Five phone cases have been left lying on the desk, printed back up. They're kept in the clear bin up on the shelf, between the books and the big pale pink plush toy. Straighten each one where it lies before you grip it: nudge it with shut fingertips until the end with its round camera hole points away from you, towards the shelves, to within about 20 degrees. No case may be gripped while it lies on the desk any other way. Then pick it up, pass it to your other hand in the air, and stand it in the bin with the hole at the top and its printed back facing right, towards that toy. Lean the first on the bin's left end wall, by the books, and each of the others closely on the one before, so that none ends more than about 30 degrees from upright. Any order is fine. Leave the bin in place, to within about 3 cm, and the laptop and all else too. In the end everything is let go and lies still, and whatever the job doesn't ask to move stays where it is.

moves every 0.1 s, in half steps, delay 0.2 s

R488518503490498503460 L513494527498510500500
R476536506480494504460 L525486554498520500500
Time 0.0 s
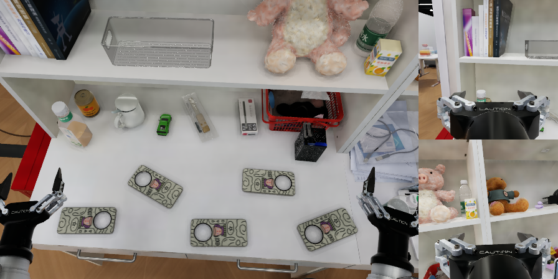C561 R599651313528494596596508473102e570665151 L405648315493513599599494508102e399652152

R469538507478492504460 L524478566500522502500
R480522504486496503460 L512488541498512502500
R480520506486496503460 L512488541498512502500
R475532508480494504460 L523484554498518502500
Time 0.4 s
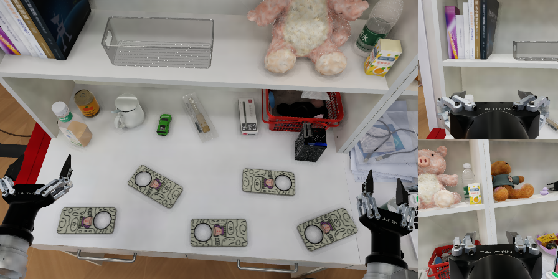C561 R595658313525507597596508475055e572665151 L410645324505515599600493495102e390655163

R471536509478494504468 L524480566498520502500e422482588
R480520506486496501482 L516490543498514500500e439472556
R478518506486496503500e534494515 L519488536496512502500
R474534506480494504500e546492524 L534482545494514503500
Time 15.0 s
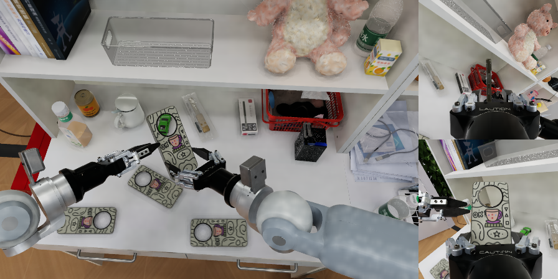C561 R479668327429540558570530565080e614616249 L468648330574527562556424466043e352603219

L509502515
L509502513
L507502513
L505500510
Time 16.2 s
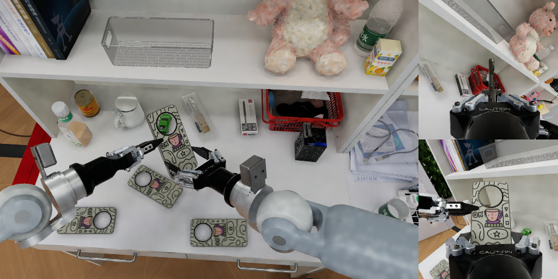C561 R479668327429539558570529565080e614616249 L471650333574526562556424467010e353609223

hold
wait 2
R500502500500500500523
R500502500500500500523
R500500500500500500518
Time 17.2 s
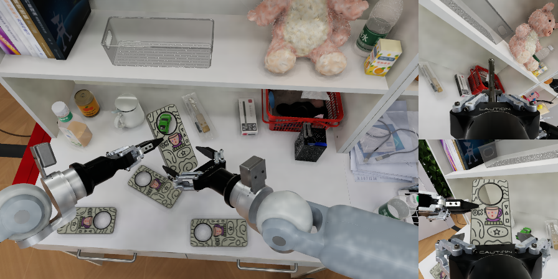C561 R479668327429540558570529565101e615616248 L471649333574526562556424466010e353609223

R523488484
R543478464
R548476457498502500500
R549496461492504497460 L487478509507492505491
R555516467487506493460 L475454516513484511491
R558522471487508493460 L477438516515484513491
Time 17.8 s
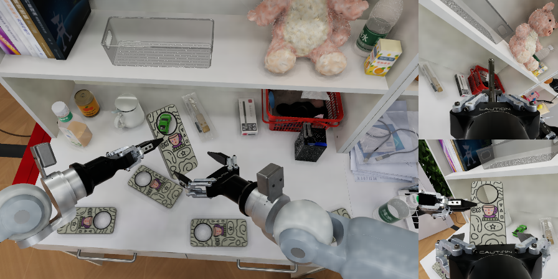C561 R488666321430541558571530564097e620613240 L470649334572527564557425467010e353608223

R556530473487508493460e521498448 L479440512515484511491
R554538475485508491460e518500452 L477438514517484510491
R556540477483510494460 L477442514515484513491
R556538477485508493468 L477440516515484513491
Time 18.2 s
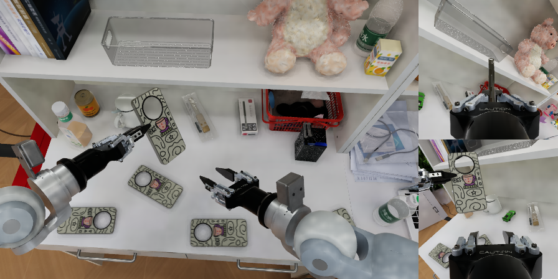C561 R500671315436550558576532557041e625610230 L464639338561526575567434468010e353605221

R558542477483508492482 L477438514515484513491
R556544475483510492500 L477438514515484511491
R556540477485510491500 L477438514517484510491
R556542473483508492500 L477440516517484512491
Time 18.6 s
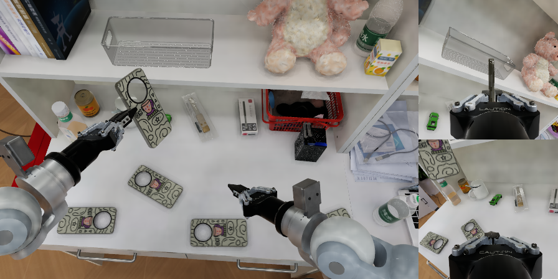C561 R512679310443560555581534548000e628609222 L458627341549523584578444471010e353604221

R556542475483510492500 L479440514515484511491
R558542479483510492500 L481438514515484511491
R558544477483510492500 L479440514515484513491
R560544478483510492500 L479440516515484511491
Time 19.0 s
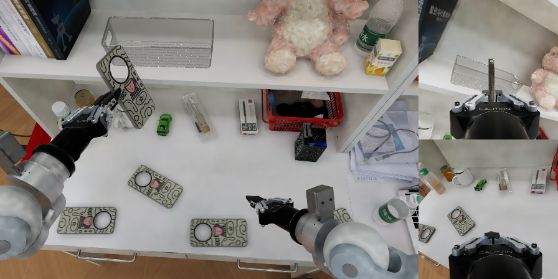C561 R523687304450570551586534538000e629606215 L452616344535517592586455476010e353606223

R560544476483510492500 L479440516515484511491e511536537
R562544478483510492500 L477440516515484511491e514538539
R560544476483510492500 L477442516515484511491
R560544478483510490500 L475446530515484511491
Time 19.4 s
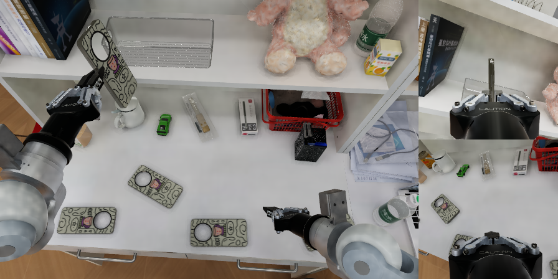C561 R535695299457578545590533528000e630605211 L446604348522510597592465483010e355612230

R560544476483510490500 L474448545513484511491
R560542478483510492500 L472456549511484509491
R560542476483510492500 L479472558509490505491
R558542479485510491500 L486490570504496502491
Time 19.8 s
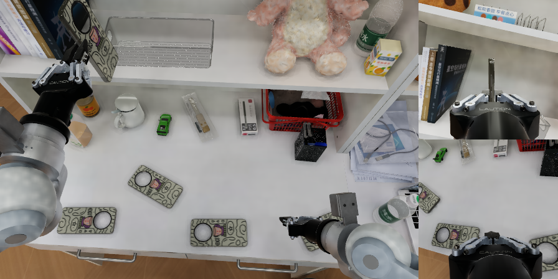C561 R547702294466586538594529519000e630604208 L441593354510501600596475491010e359618239

R556542477485510491500 L487500576500496502491
R541530484489506495500 L489500551e521524528
R541530484487506495500 L493502551e521524526
R552538479485510493500 L494500565
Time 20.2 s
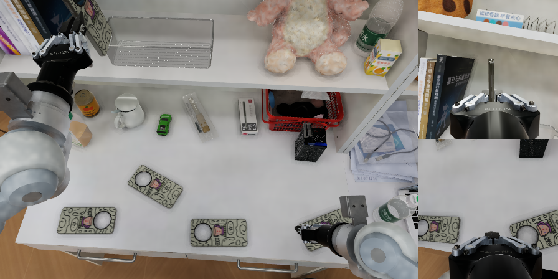C561 R557709289473591531596526510000e630604207 L438590366506498600597478494010e363621247

R560544476483510492500 L489502575
R560544474483510492500 L492510561
R560544476483510490500 L494516547
R558544475483508492500 L500518540
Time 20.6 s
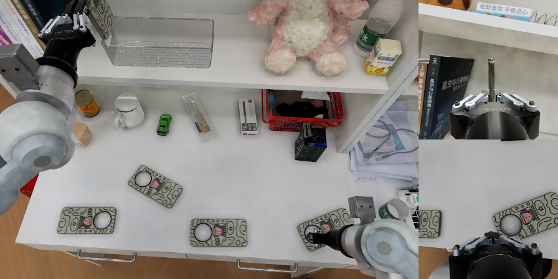C561 R567716285479595523598522502000e630604206 L438590379506498600597478494010e368625253

R533526485489504495500 L500540526
R511510493 L499562510e505530487
L500582502e502534480
L500576502
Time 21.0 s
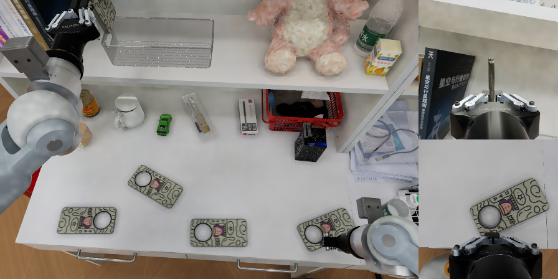C561 R576722281484598516598517495000e630604207 L437595385505498600597478494010e370627255

L500554502
L500550500
L500548500
L496538500
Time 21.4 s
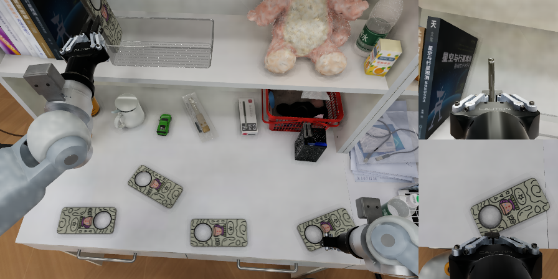C561 R576722281484598515599517495000e630604208 L437608385506498600597478494010e370632252

L492520501
L494502501502500500514
L498502502500500500508
L500502478500500500506
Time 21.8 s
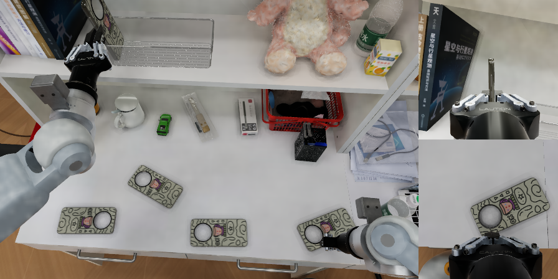C561 R576722281484598515599517495000e630605208 L437614385506498600597478494011e369633250

L500500454
L500504434492504503500e472486456
L499506428485508507500e463470447
L495502428481512512540
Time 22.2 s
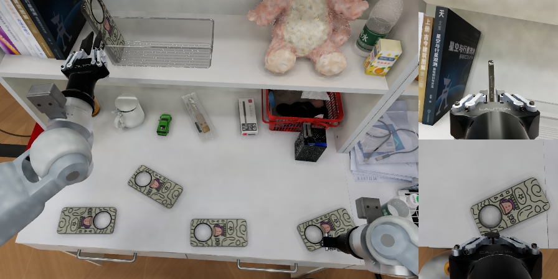C561 R576722281484598515599517495000e630605208 L436615379506500600597478494018e366631246

L496506430477516516540
Re501488506 L496500458487510511540
Re501488506 L497498464491508509540
R500498504 L498508458485510509540
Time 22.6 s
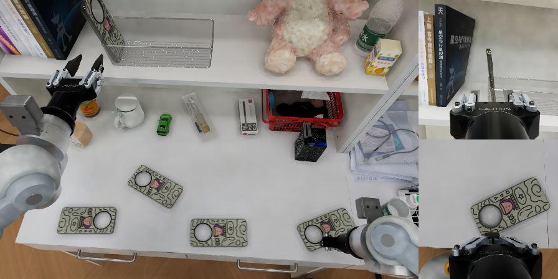C561 R576722281484598515599516495000e630604208 L435618366513515598598486489053e358621235

R500498504 L494500458485508509530
L500496476492506505515
L500496480496504504505
L498504478492504505500
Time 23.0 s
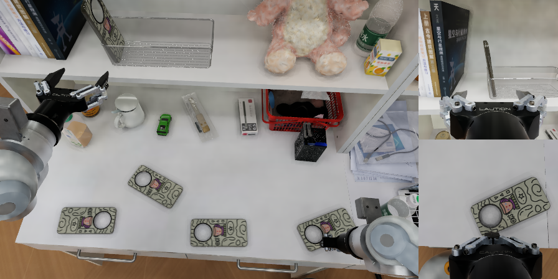C561 R576722281484598515599517495000e630603208 L434619359518526595598490484098e355613228

L498502478492506505500
L497498484494504505500
L499498486494502505500
L501498486496504502500
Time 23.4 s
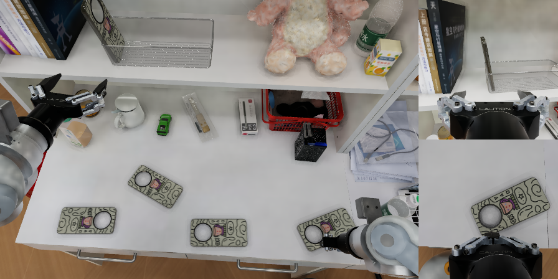C561 R576722281484598515599517495000e630603208 L433620355520531593598493481101e353609224

L499498486496504502500
Re501490506 L497502486494502505500
Re501490506 L501498492
L500494498
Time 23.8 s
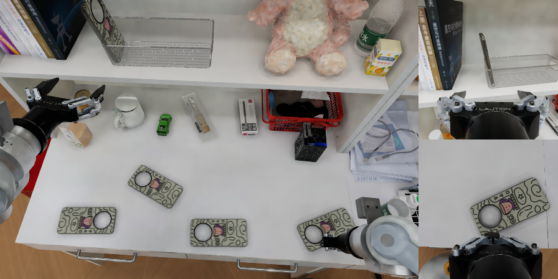C561 R576722281484598515598517495000e630603209 L433621352521536591598494479101e353606222

L500498498
hold
hold
hold
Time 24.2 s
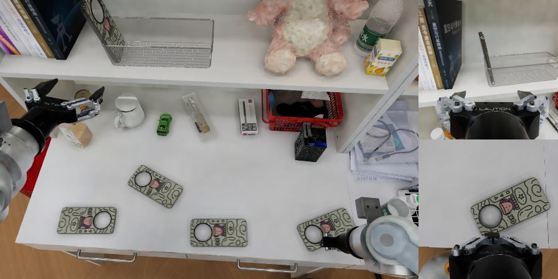C561 R576722281484598515599517495000e630602209 L433621352521537591598495479101e353605222

hold
hold
R498512524497500506500
R498524548491500513500
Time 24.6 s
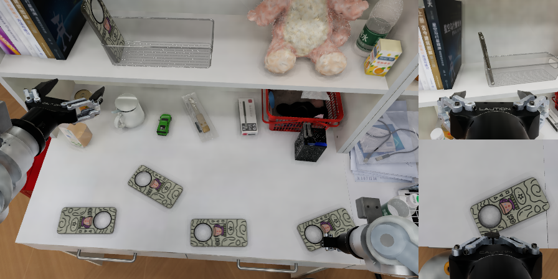C561 R576722281484598515599516495000e630602210 L433621351521537591598495479101e353605222

R506530544493500509500
R507530530
R499532510
R496532502
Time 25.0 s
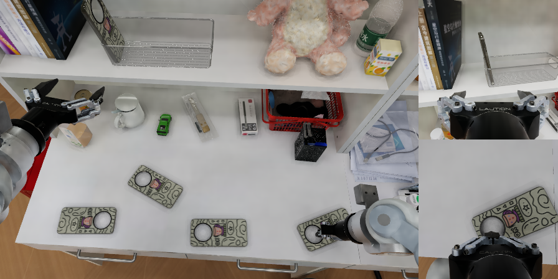C561 R575725288478597511597523495000e629603217 L433621351521536591598495479101e353605222

R480520496
R461506496e493492529
R438500502e488492545
R432500508
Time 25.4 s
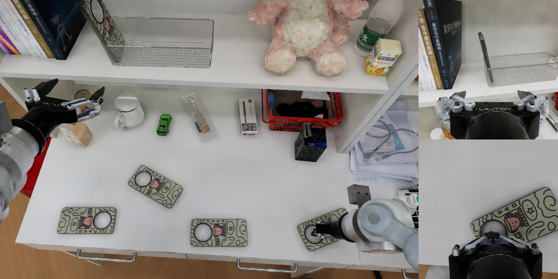C561 R573731289478597511597523494000e628605223 L433621351521536591598495479101e353605222

R450500507
R451500513
R442500521
R450498519
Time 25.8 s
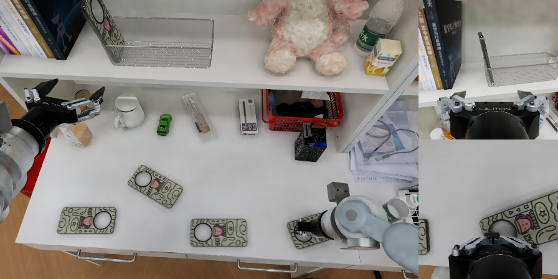C561 R561731291478597511597523494000e625605231 L433621351521536591598495479101e353605222

R458498524
R451500535500500502500
R457498530
R467500535500500504500e478494540
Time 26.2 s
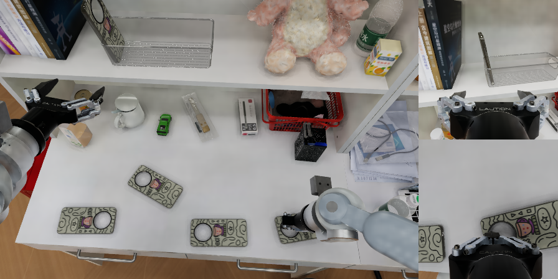C561 R551731295478597511597523494000e621606240 L433621351521536591598495479101e353605222

R464502548501500506500e470494549
R472500541
R484500546
R483500560
